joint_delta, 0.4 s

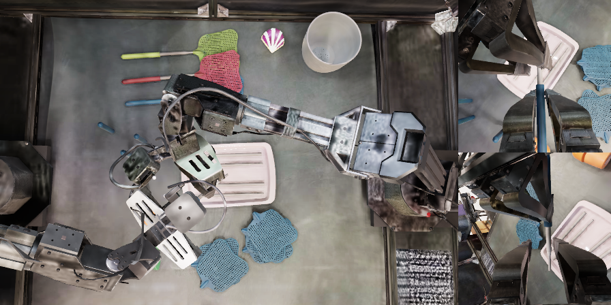R joints -15 40 -39 37 109 -42, -4 13 178, -65 -19 -74, 58 50 -64, 25. L joints -20 4 17 40 55 -81, -34 38 169, 39 -47 -79, -76 -65 1, 10. Camera 0 -9 854, 10 -4 -99, 1 -100 4

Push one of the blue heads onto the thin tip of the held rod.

R493381652471433452501 L405489517523616338490
